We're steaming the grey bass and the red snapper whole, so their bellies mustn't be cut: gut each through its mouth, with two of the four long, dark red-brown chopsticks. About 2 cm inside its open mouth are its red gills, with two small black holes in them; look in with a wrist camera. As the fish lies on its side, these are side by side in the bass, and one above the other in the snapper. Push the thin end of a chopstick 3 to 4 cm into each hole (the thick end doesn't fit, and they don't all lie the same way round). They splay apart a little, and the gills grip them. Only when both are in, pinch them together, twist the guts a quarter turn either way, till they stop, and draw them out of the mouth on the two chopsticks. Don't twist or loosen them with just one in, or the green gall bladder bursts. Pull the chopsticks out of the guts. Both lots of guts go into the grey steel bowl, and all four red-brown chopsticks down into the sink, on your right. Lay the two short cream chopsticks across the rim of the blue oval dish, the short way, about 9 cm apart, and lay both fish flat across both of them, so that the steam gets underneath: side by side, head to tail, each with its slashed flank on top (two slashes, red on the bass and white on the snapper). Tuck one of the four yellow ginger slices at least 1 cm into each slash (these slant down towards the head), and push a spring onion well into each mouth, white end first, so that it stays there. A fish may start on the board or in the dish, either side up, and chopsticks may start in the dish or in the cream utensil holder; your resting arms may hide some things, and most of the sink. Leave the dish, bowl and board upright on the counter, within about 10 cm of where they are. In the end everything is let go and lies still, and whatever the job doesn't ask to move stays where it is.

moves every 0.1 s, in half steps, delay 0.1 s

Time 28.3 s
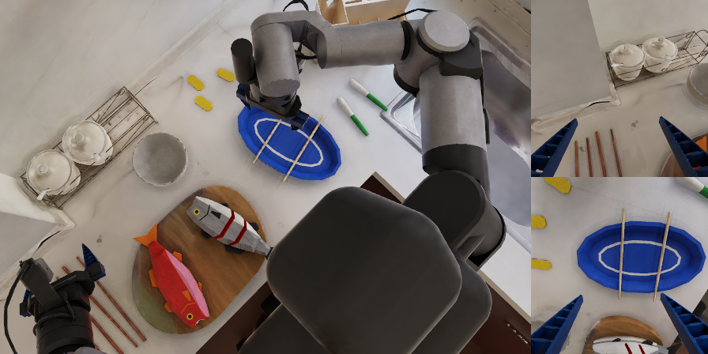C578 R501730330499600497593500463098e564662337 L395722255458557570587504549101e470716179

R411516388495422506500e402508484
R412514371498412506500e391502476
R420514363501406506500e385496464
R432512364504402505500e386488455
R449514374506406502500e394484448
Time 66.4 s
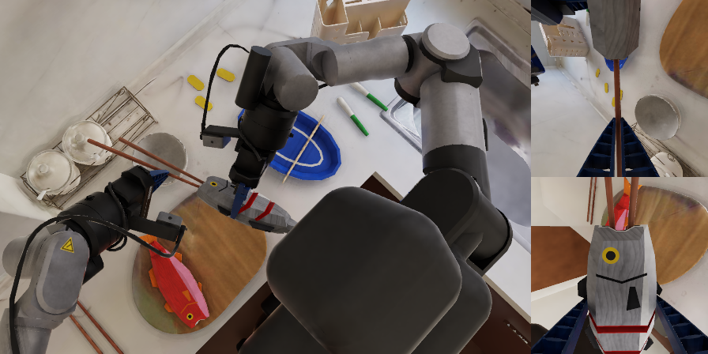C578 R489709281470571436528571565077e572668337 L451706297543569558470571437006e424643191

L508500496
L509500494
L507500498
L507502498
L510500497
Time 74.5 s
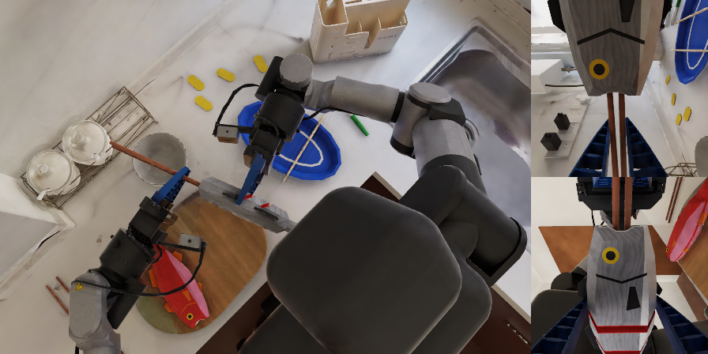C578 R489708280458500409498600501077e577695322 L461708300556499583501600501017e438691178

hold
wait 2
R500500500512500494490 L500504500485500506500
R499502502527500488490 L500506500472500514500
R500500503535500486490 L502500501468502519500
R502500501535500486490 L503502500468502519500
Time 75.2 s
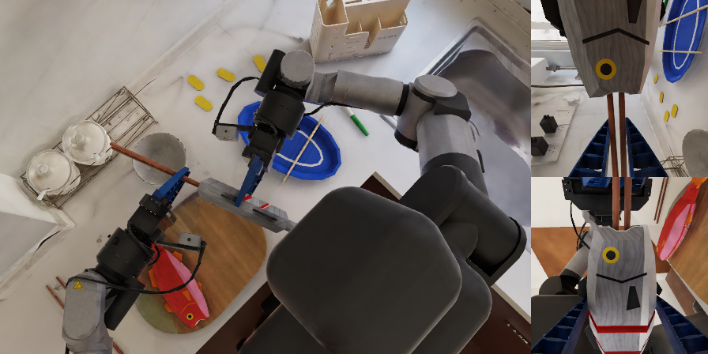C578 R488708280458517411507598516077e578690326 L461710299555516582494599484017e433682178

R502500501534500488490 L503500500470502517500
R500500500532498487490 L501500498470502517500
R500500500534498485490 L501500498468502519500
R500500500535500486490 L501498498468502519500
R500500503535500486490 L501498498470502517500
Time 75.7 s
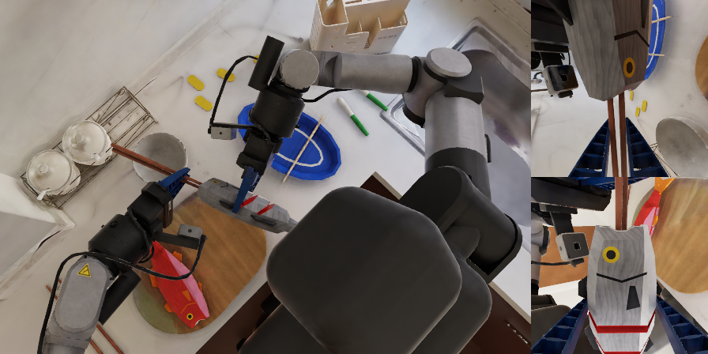C578 R489709280462546419519589542077e578679332 L461712299551545573483589458017e425661184

R500500503535498486490 L501498498471502518500
R499500502535498486490 L501496498468502519500
R499500502534498488490 L501496498468504519500
R499500504520498493490 L500494503484504511500
R499498504508500499490 L500494503
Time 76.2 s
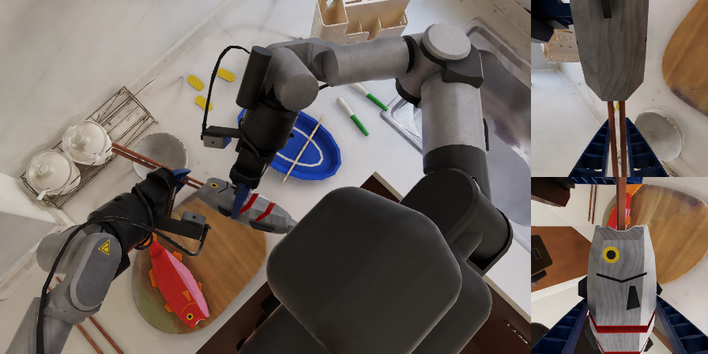C578 R489709281470571437528570566077e573668337 L460712298543570557470570436017e424643195

hold
hold
hold
R506502499 L492498504
R511502496 L483500510
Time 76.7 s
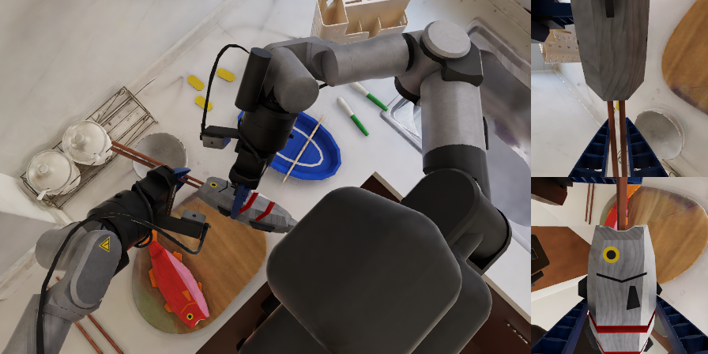C578 R489709281470572438529569566077e572667337 L461712298544570556470570436017e424642196

R518502493 L472500514
R523504490 L464500515
R520504487 L465498514502494504500
R511502496 L488496509
R511502496 L487494510
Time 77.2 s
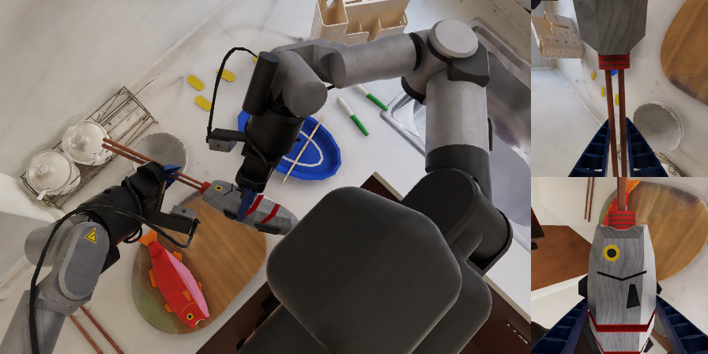C578 R492709280470572438528569567077e575666337 L456712300543571556470570435017e424643197

R512502494 L483494512
R508502496 L487496510
R508500496 L490496510
R508500496 L490496510
R507502498 L492496507
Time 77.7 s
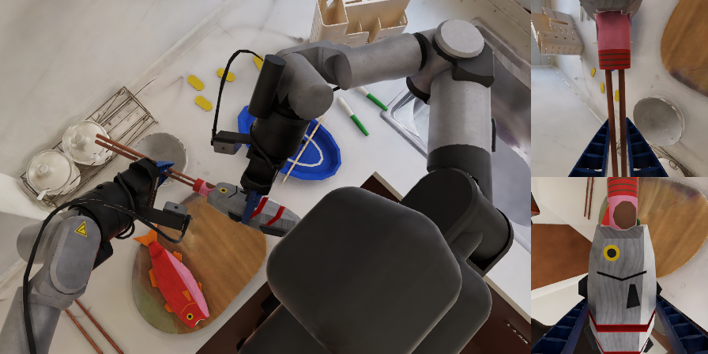C578 R495709278470572438528569567077e577666337 L451712302542571556469570435017e424644198

R507502498 L492496507
R507502498 L494494508
R507500498 L494494508
R504500498 L495494506
R504502498 L495496506
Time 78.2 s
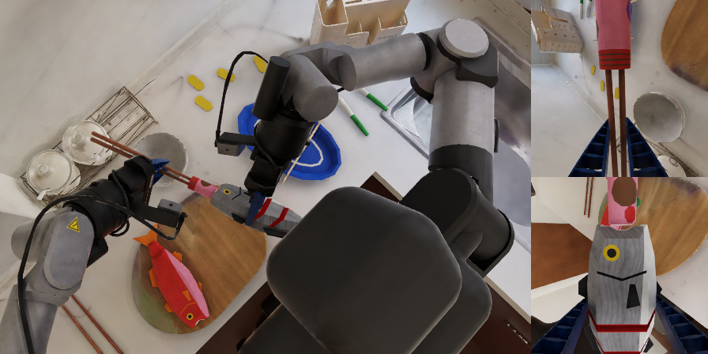C578 R496709278470572438528569567077e579666337 L449712303542571556469570435017e424645199

R504502498 L497496508
L498496506
R503502500 L498494506
R504502498 L496494505
R504502498 L497496508
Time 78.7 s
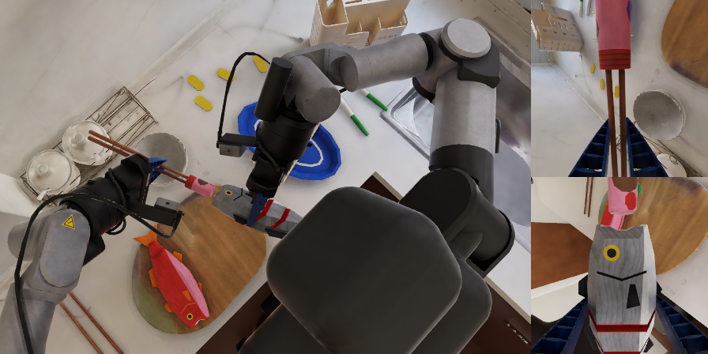C578 R497709277470572438528569567077e579665337 L448712304542571556469570435017e424646200

R503502500 L497496508
R503502500 L498496506
R504500498 L496494505
R506500499 L495496506
R504502498 L497496508
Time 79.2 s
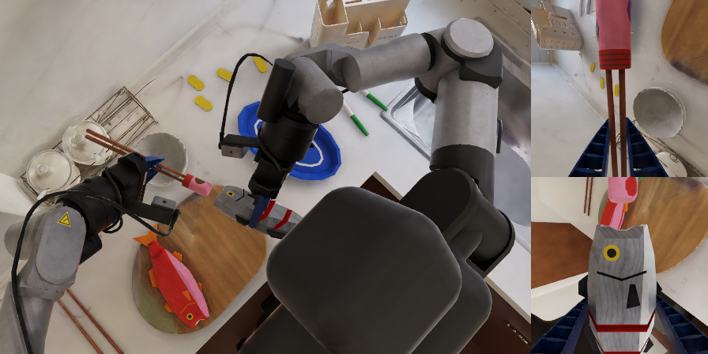C578 R498709277470572438528569567077e580665337 L446712304542571556469570435017e424646201

L501496506
L502494504
L503494502
L503494502
L503494502
L503494502
L503494502
L500496503
hold
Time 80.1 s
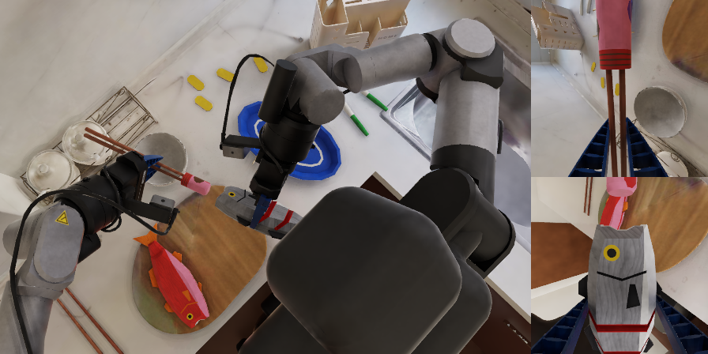C578 R498709276470572438529569566077e580664337 L446712305543571557470570435017e424646201

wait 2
R515518514514494495490e495490504
R546552555548486483490e483464510
R561560598574484478490e473442512
R544536595566488485490e478448509
R516508545531494496490e489474504
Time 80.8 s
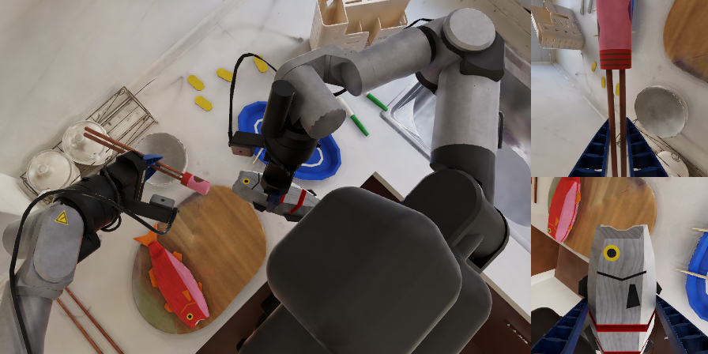C578 R508720292485594470529533590077e578659338 L446712305543571557470570435017e424646201

R503498510507498500490
hold
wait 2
R494512515504504498490e494502501
R483550552513514492490e482506501
R482594597525524484490e467512500
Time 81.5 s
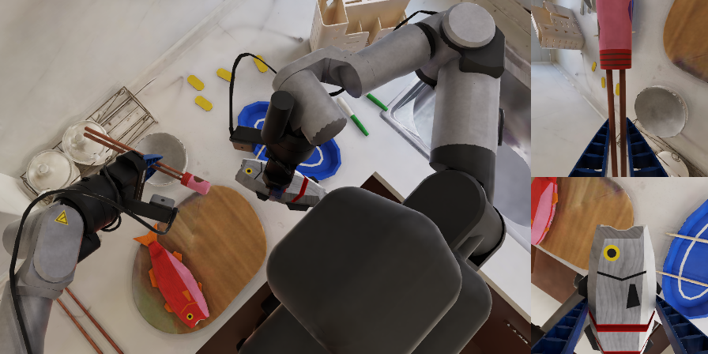C578 R507722296485596476532528591077e576656338 L446712305543571557470570435017e424646201

R493616622533528480490e460514500
R507606618534524481490e466512499
R513568582525514486490e476508499
R508526533510504493490e488502499
R500504507
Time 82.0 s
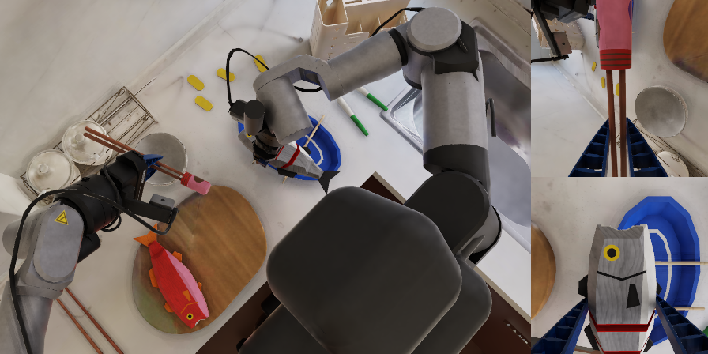C578 R506745322496600502551500586077e568659338 L446712305543571557470570435017e424646201

hold
hold
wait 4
R500512500
R500524500
R501526498
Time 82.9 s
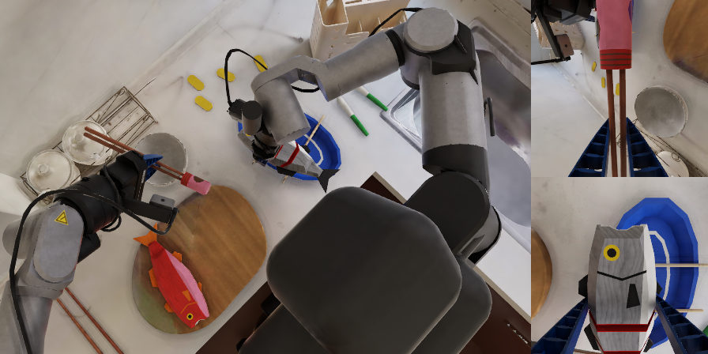C578 R506747322496600502550500586077e568660338 L446712305543571557470570435017e424646201

R501528498499500502490
R500530500
R503522500
R503514500
R500512500
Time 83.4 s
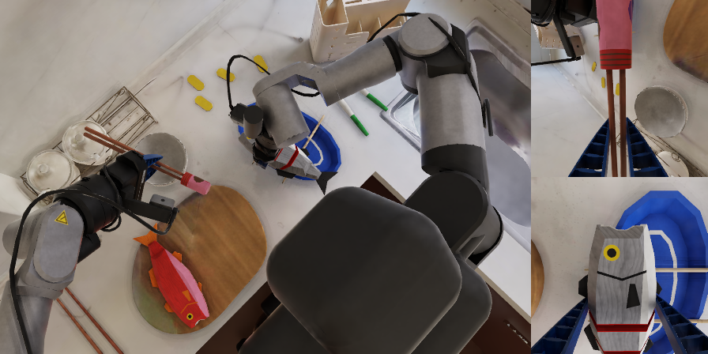C578 R506752322496600502550500586077e568663338 L446712305543571557470570435017e424646201

R501508498500500500514
R501504498500500500509
R500502500502500501508
hold
hold
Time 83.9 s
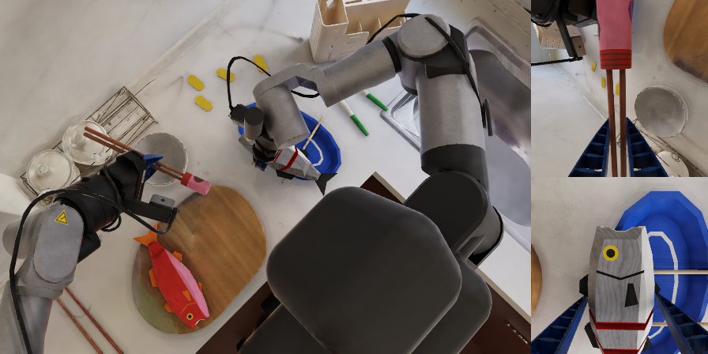C578 R506753322495600503550500587086e568663338 L446712305543571557470570435017e424646201

hold
R503470500
R503436500
R495416504
R495416504
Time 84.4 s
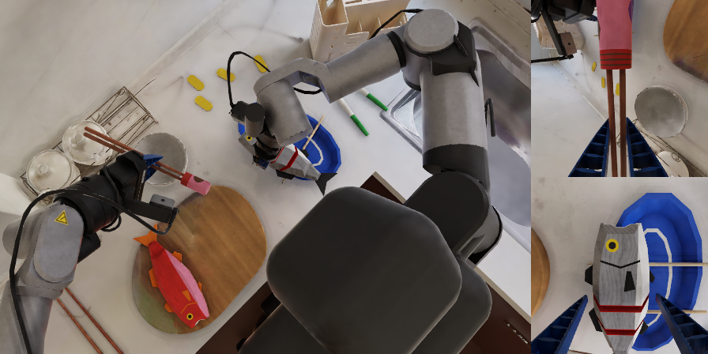C578 R507743321496600502550500586086e569658338 L446712305543571557470570435017e424646201

R495418504502500501460
R495418504502500501460
R495450504500500503472
R495482504500500503491
hold
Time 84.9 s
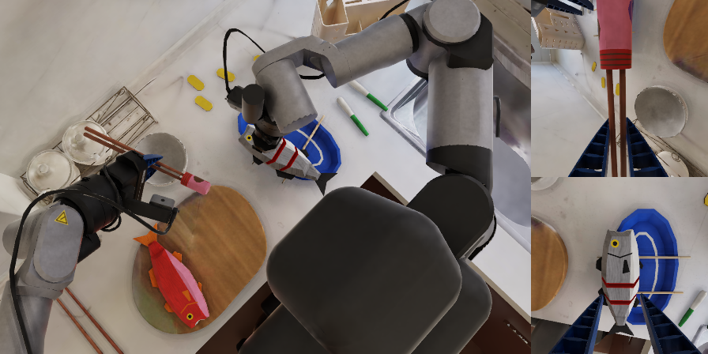C578 R506729322495600503550500586046e570651339 L446712305543571557470570435017e424646201

hold
hold
L508502499500504497500e500508500
L528508493503510492500e498522499
L548514486507516488500e498540493
L567516478509522482500e500558487
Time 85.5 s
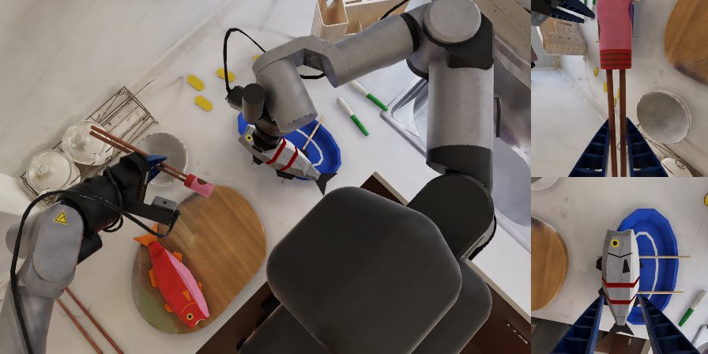C578 R506728322495600502550500586045e570651339 L451713304549567555468573439017e424652200

L578510473515526476500e502572481
L578500469523526472500e508582473
L569490464527524470500e512586464
L555482464532518471500e518584459
L536476465534512475500e524578455
